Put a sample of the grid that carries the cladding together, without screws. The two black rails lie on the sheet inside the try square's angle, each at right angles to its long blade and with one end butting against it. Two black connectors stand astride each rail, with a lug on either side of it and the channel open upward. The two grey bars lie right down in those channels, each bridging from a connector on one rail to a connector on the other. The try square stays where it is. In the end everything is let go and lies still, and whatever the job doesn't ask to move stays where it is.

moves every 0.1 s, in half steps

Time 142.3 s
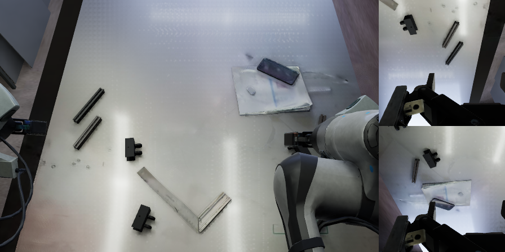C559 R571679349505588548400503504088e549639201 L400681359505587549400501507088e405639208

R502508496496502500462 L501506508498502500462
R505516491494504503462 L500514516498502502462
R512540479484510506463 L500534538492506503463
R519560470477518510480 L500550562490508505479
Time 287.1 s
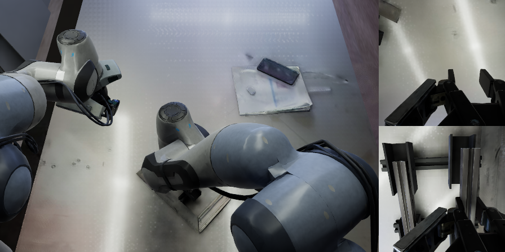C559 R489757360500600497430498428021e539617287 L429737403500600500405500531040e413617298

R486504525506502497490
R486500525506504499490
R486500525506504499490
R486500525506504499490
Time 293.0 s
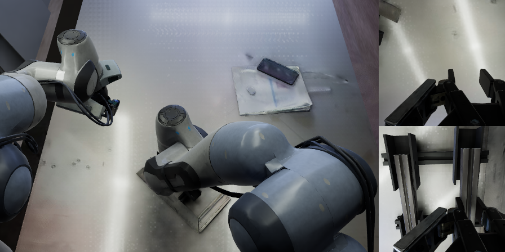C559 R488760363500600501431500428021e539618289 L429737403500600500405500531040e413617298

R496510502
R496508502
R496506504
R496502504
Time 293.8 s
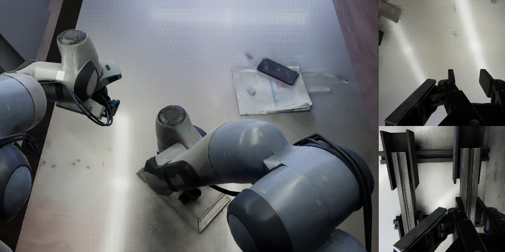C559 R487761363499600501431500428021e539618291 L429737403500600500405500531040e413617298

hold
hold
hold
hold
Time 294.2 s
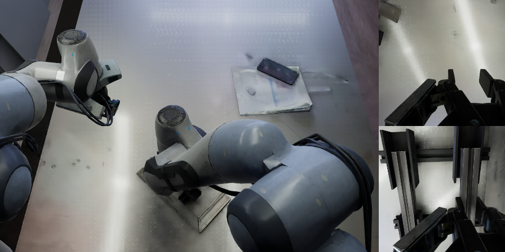C559 R487761363499600501431500428021e539618291 L429737403500600500405500531040e413617298

R502504498
R502506498
R500510500
R500512500
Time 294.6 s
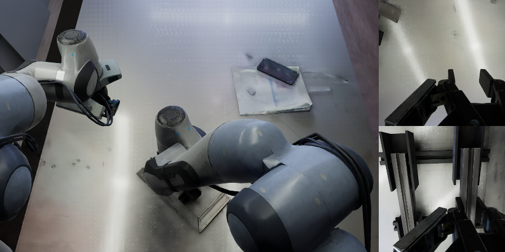C559 R488761363500600500431500428021e538618291 L429737403500600500405500531040e413617298

R500514500
R498516502
R498516504
R499516506
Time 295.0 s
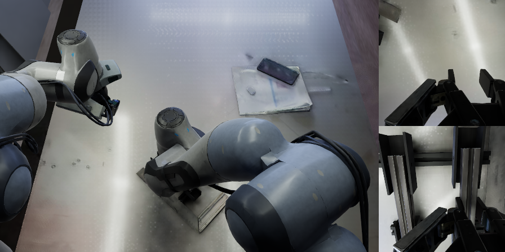C559 R488763362500600499431500428021e538619293 L429737403500600500405500531040e413617298

R499516506
R499514506
R499510506
R499506506
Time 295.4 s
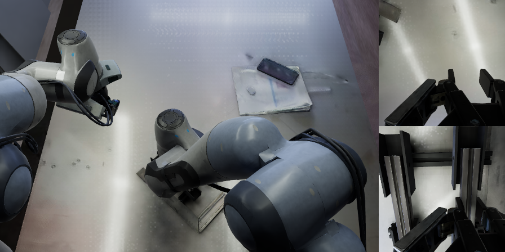C559 R488765362500600499431500428021e538620294 L429737403500600500405500531040e413617298

R499504506
R501502506
R501502506
R502502502
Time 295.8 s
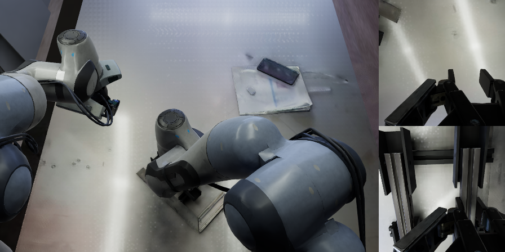C559 R487765363500600500431500428021e538620295 L429737403500600500405500531040e413617298

hold
hold
hold
hold
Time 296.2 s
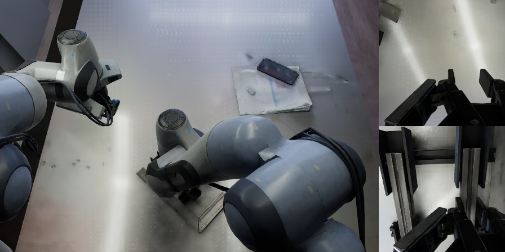C559 R487766363499600500431500428021e538620295 L429737403500600500405500531040e413617298

hold
hold
hold
hold
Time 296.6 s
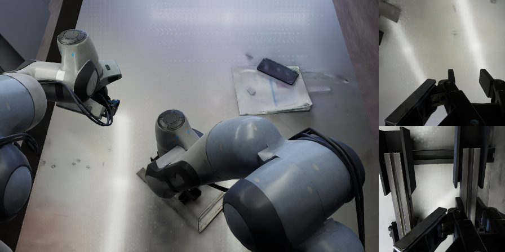C559 R487766363500600500431500428021e537620295 L429737403500600500405500531040e413617298

hold
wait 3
R500498500500500500518
R500498500500500500518
R500498500500500500518
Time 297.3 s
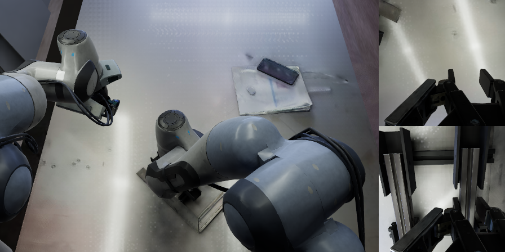C559 R487766363500600500431500428034e537620295 L429737403500600500405500531040e413617298

R500498500500500500511
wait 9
R500492500
R502486500
R502470500
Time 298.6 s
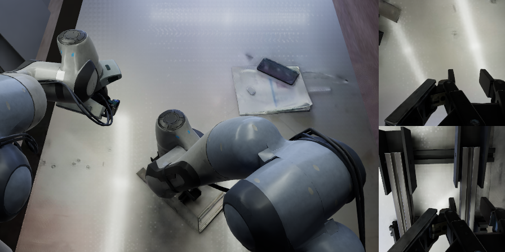C559 R487765363499600501431500428039e538620294 L429737403500600500405500531040e413617298

R502456498
R502432496
R501414492
R499392492496498500540
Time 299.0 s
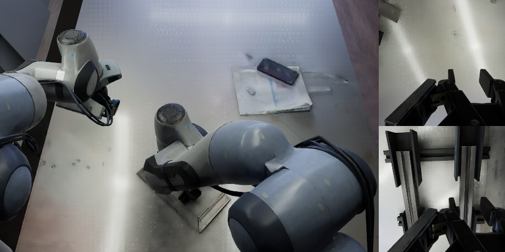C559 R488759364500600502430501428039e539618289 L429737403500600500405500531040e413617298

R499380492496498500540
R499380494498498500540
R499388494498498502534
R499408494496500502520
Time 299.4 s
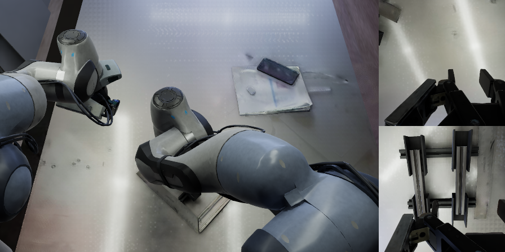C559 R488739364501600503430502428084e542614276 L429737403500600500405500531040e413617298

R498426496496498502508
R498450498
R496468498494498503500
R494484499494498503500
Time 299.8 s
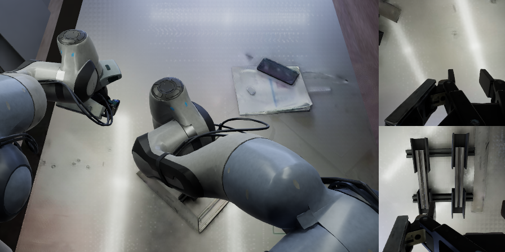C559 R488731363501600503430503428087e543612270 L429737403500600500405500531040e413617298

R494494499494498503500
R494498499494498503500
R494498499494498503500
R494498499494498503500
R494498501494498503500
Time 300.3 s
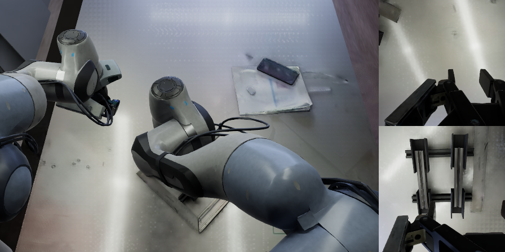C559 R488731363501600503431503428087e543612270 L429737403500600500405500531040e413617298

R494498501
R496500502
R496502502
R496504502
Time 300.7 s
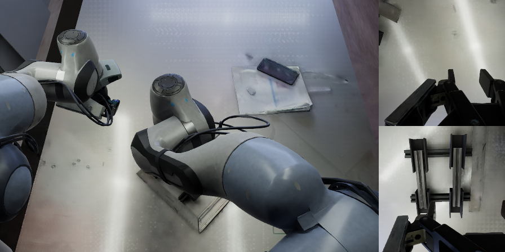C559 R488730363500600501431501427087e543612270 L429737403500600500405500531040e413617298

R496506502
R496506502
R496506502
R498504502
hold
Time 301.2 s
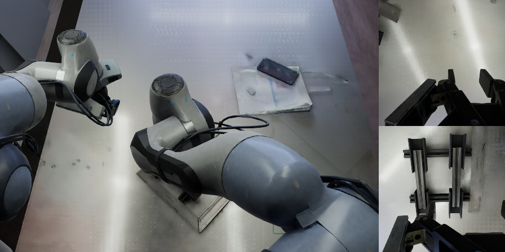C559 R488731363500600500431500427087e543613270 L429737403500600500405500531040e413617298

hold
hold
hold
hold
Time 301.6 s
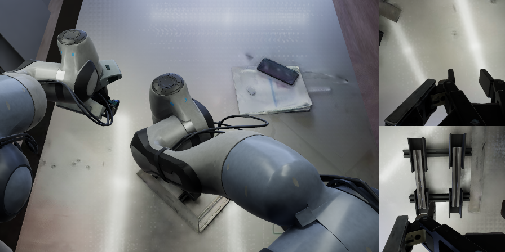C559 R487731363500600500431500427087e543613271 L429737403500600500405500531040e413617298

hold
hold
hold
hold
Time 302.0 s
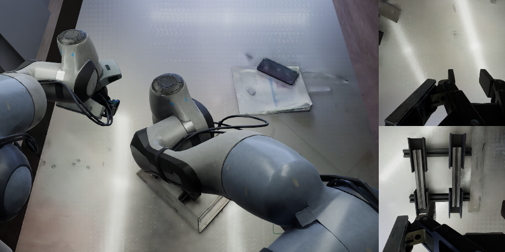C559 R487731363500600500431500427087e543613271 L429737403500600500405500531040e413617298

hold
hold
hold
hold
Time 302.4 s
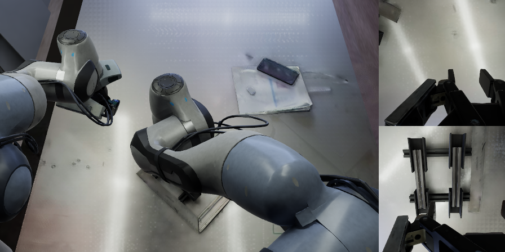C559 R487731363500600500431500427087e543613271 L429737403500600500405500531040e413617298

done
